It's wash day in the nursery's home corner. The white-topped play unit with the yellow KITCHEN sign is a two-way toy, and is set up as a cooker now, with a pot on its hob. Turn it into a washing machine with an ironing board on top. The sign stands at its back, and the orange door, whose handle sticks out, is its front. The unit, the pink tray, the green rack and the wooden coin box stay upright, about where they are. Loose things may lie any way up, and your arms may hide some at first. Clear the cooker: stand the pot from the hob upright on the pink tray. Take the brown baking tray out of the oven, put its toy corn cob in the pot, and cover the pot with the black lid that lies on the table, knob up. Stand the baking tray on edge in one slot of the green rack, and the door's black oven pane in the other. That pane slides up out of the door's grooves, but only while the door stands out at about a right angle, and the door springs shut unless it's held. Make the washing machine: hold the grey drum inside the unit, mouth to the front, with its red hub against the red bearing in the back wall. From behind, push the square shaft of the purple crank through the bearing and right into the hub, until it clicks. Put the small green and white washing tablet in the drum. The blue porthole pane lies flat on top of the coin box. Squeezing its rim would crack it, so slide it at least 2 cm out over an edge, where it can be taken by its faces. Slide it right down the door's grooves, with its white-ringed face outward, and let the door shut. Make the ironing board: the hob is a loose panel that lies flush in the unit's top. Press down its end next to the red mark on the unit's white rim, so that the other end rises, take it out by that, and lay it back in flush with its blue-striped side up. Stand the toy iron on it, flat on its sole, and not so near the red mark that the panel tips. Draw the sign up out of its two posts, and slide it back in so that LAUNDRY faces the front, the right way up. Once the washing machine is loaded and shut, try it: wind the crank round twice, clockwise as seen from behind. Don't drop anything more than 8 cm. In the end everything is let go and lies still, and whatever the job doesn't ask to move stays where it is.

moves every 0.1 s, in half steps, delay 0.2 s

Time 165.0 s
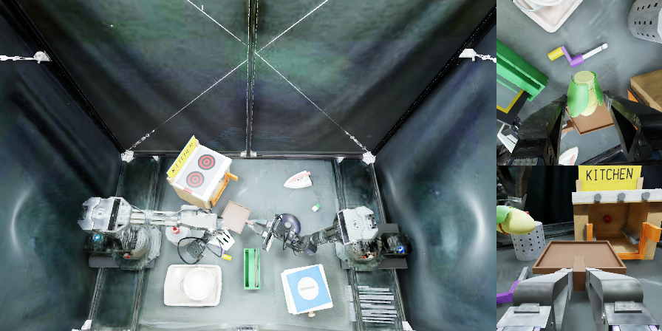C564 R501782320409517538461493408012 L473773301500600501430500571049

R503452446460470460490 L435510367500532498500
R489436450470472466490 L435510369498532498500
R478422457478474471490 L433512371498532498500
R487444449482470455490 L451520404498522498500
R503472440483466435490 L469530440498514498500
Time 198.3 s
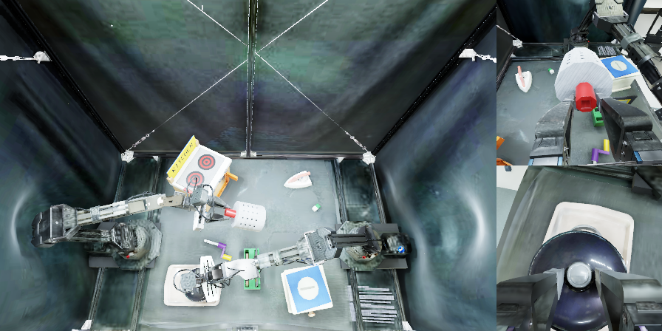C564 R454789263445583488523500403042 L487733317594534492494494400026

R506416496
R513398489496500508500
R537394480493500516500
R558402469489500521500
R576418464485500523500
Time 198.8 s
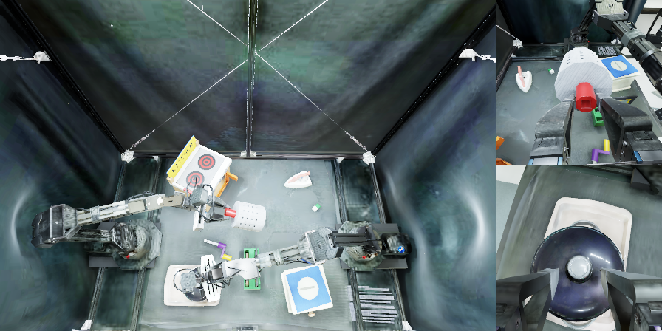C564 R458782264447584488522500402043 L487733317594534493494494400026

R584426462483500525500
R589426473480502531500
R591428481478504533500
R596430489474506537496
R600430493472506540500
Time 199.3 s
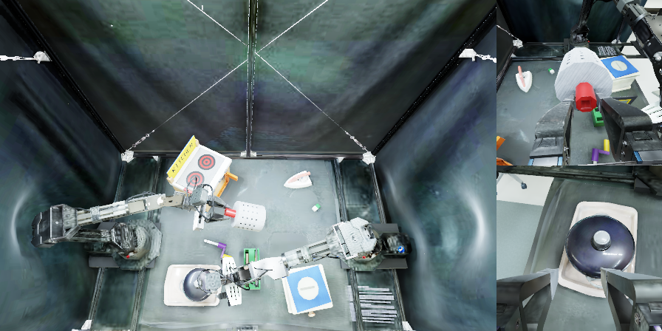C564 R476773259435573480521491403043 L487733317594534493494494400026

R602430503470506544495
R605432513466508546500
R606432533463512550495
R607434546459512554500
R602434569459516556495
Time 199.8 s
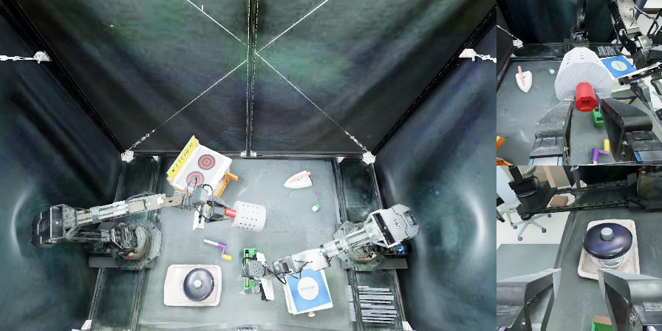C564 R498761261415545472518474405037 L487733317594534493494494400026

R599436589459520558500
R586438612463526558500
R576444622465530556500
R565448631471534552500
R557452635475536549500
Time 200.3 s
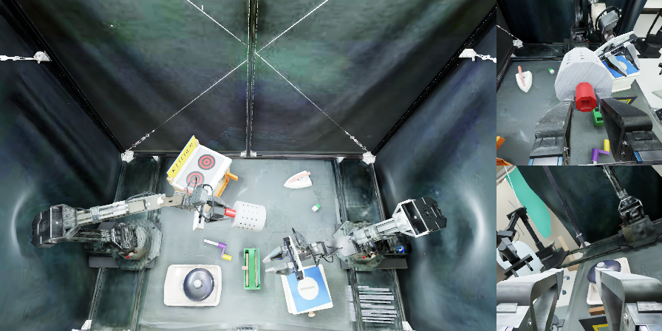C564 R518747281402498480519454413032 L487733317594534493494494400026

R532462618482530539500
R509472600487526529500
R481482557495514512500
R463486524498506504500
R466488506
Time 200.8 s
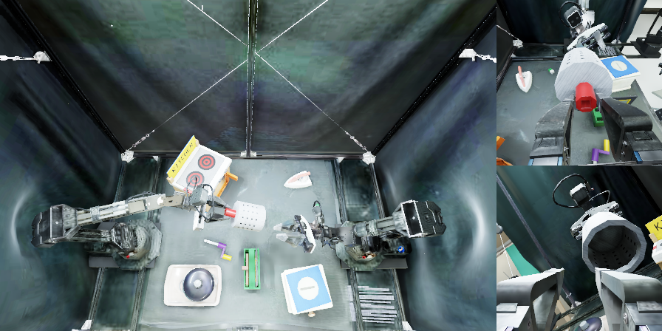C564 R524738305405470504513446417032 L487733317594534493494494400026

R480494501
R492500498
R494500496
R494500498
R496500498
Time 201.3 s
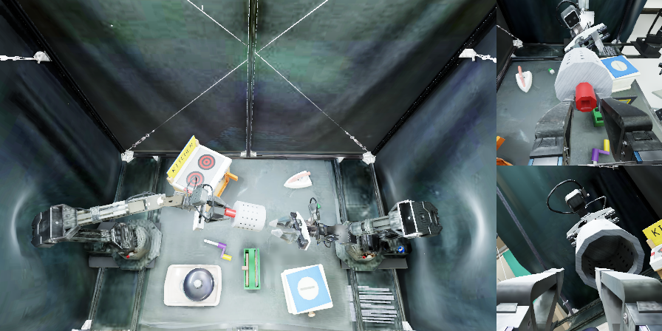C564 R520737306405470505513446417032 L487733317594534493494494400026

R496500498
R496500498
R496500498
R496500498
R496500498
R496500498
R496500498
R496500498
R496500498
R496498498
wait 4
R484494499
R472488499
R472490499
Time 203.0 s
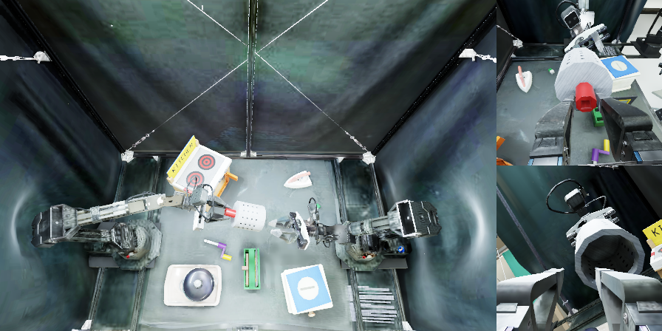C564 R519736306405469505513446417032 L487733317594534493494494400026

R474492499
R478492499
R480492499
R482494501
R486496501
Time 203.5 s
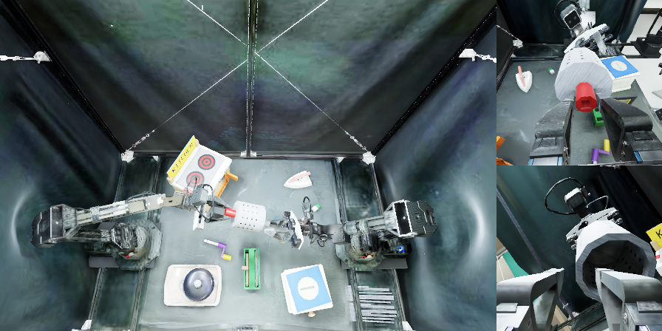C564 R513734306405469505513446417032 L487733317594534493494494400026

R488496501
R486494501
R484494501
R490496501
R496498502
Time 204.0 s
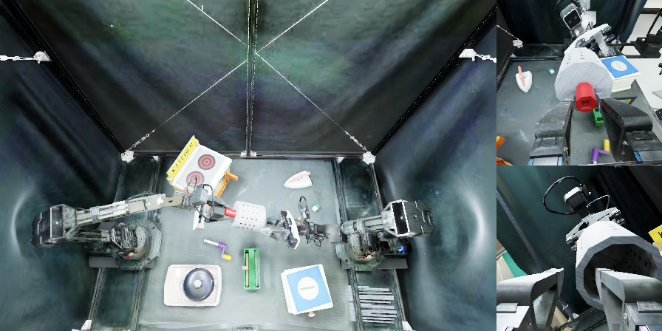C564 R510733306405469505513446417032 L487733317594534493494494400026

hold
hold
hold
R500500502500502502468
R500500500500502502468
R500498500500500502482
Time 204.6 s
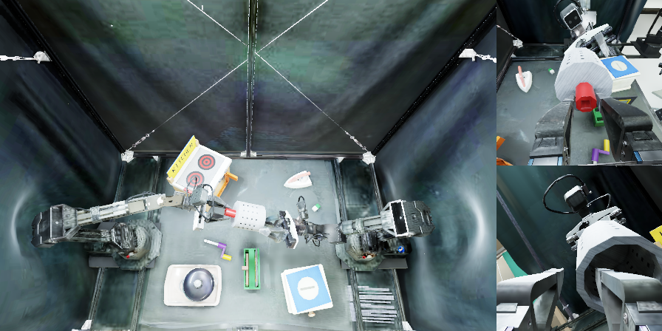C564 R510733306405469504513446417018 L487733317594534493494494400026

R500496500500500500494
R500498500500500500494
R500498500500500500494
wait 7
L500500498502502500522
L500502498500502500522
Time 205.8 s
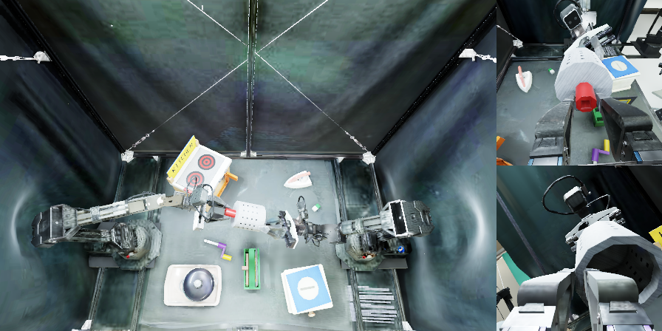C564 R510733306405469505513446417007 L487733317594534493494494400026

L500502500500500502519
hold
hold
hold
hold
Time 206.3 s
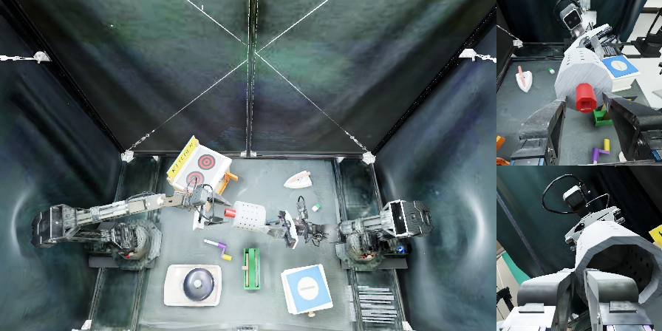C564 R509733306405470505513446417007 L487733317594535493494494400047

hold
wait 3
R518506499 L478494501
R536512498 L456486502
R525538519498508492494 L454526494503502524500
R508562538497514484494 L463576488507506548500
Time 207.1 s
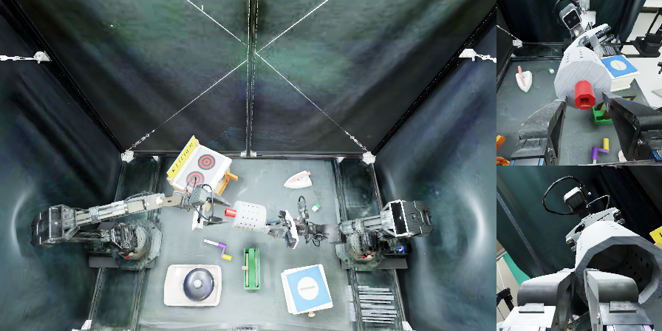C564 R512733306405468505514446417007 L485730317594534492494494400047

R481590563495522476494 L473612477510510568500
R466610584492528468494 L478618471512514573500
R457612594492530466494 L478622469514514577495
R453608595492530468494 L476620469514514577495
R451608595492532468494 L476620469512514577495
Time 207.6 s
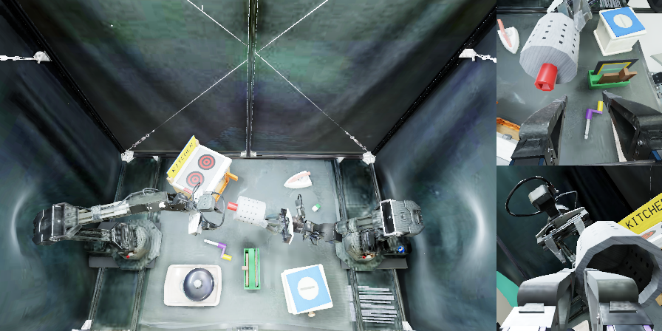C564 R507750318403484520493442419007 L478751313568573490493493400046

R453608593492532468494 L476616471510514576500
R454598583493526472494 L476616471510514576500
R456586576495522476494 L474614471510514576500
R461562556497514484494 L479604473509512566500
R462542540500508492494 L483592477507510554500
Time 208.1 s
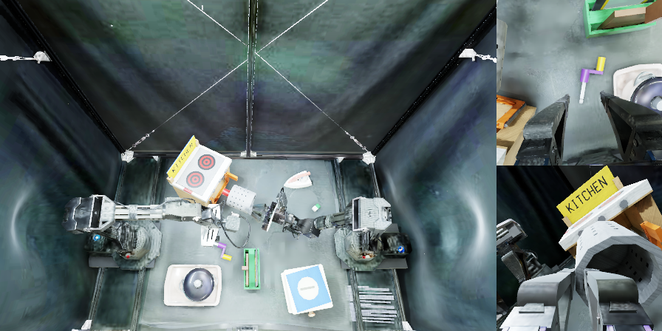C564 R496772337408506540465441427007 L473778307514599492488493401042

R477520521 L493574484504506530500
R490508509 L499562490503504512500
R498502504 L502534494
R502502504 L496514494
R502502504 L492506494
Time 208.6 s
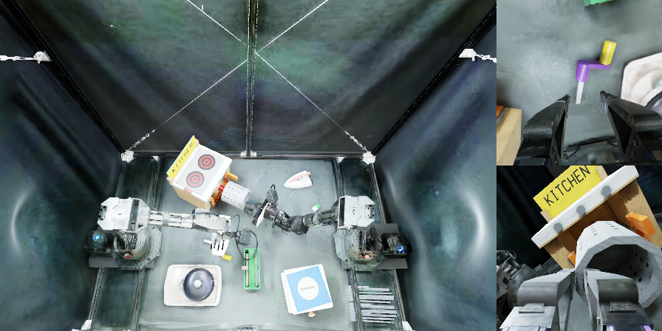C564 R491777341410509542461442429007 L472793305491599494486493401042

R502500506 L490504495
R502500506 L490504495
R502500504 L488502493
R502500506 L488502495
R502500504 L488502495
L490502495
L488502495
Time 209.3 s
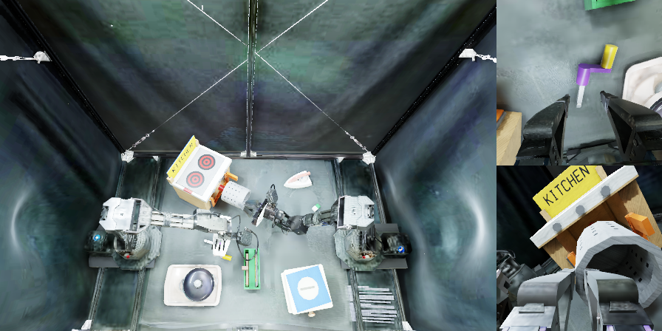C564 R491777342410509543460442429007 L473794305492600494486493401042

L488502495
L488502495
L488502495
L488502495
L494502494
L496498498
hold
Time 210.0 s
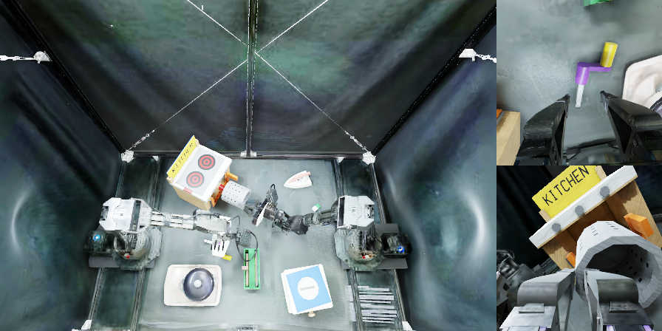C564 R491777342410509543460443429007 L472795304490599495485493401042

hold
hold
hold
hold
hold
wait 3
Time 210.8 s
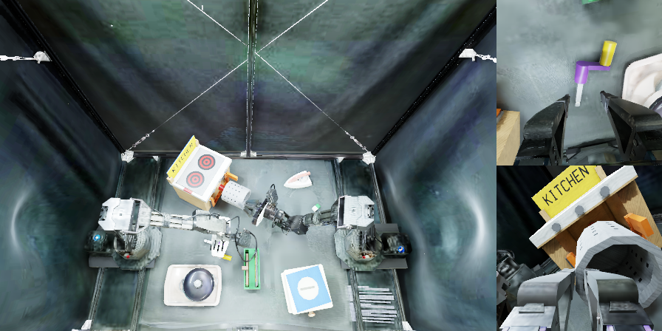C564 R491777342410509543460443429007 L471794304491599495485494401042

hold
L500518500
L500534498
L500546498
L500548498
L500540498
L500536498
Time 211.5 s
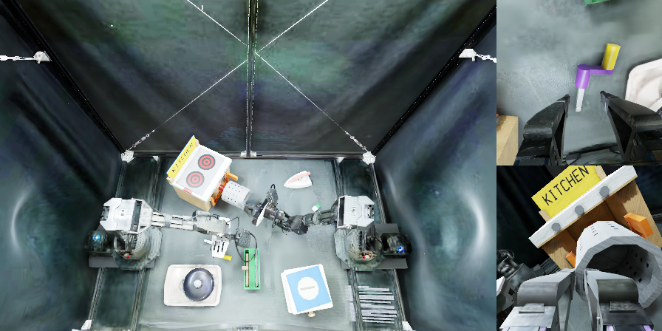C564 R491777342410510543460443429007 L472799304492600495486494401042

L500532496
L500530496
L500526496
L502524496
L504524494
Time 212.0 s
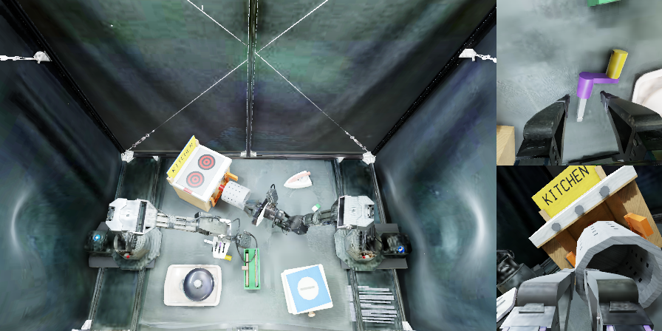C564 R491777342410510543460443429007 L472803304492600495486494401042

L504522494
L504516494
L504510496
L504508496
L504508496
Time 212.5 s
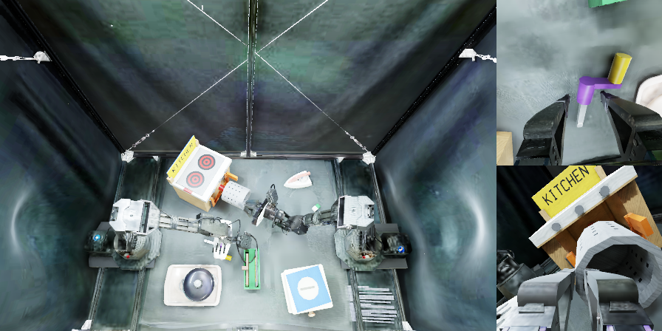C564 R491777342410510543460443429007 L472805304491599495486494401042

L506504496
L506504498
L506504498
L504502500
L506500500
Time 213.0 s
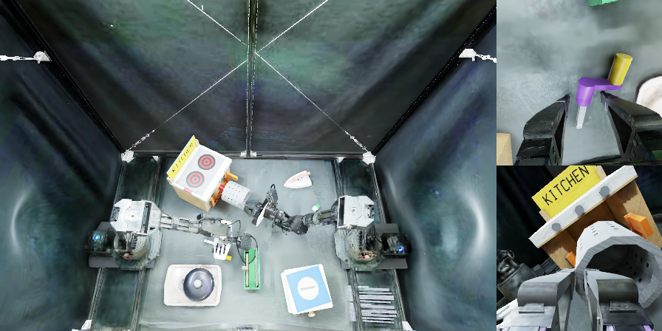C564 R491777342410510543460443429007 L472806304490599495486494401042

L504500498
L504500500
L504500498
L504500500
L504500500
L504500500
L504500500
L504500500
L504500500
L504500500
L504500500
L504500498
L504500500
hold
hold
hold
L502502500
L502502500500502500500
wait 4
L502500500500502500460
L500500500500500500460
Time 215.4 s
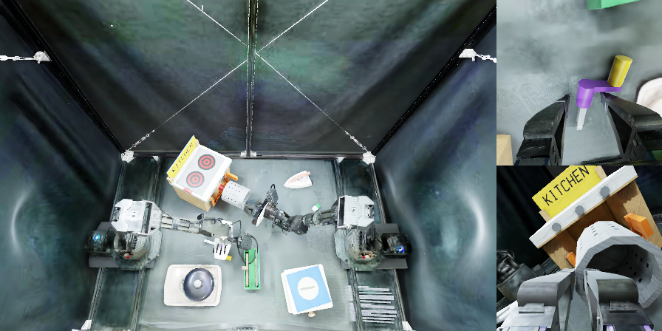C564 R491777342410509543460443429007 L473807303491599495485494401042

L500500500500500500474
L498502500500500500478
L500500500500500500478
L498500500500500500478
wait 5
L492500508500490500490
L491498517500484500490
L487498519500482500490
L483498521500482502490
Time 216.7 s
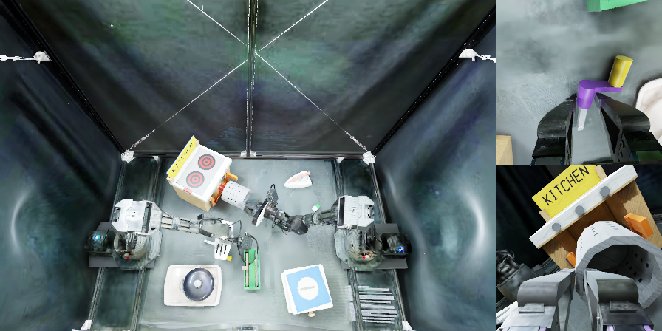C564 R491777342410509543460443429007 L473807303491599495487494401023

L483496525500480502490
L483496525500480502490
L485496525500480500490
L489496517500486500515
L491498515500492500515
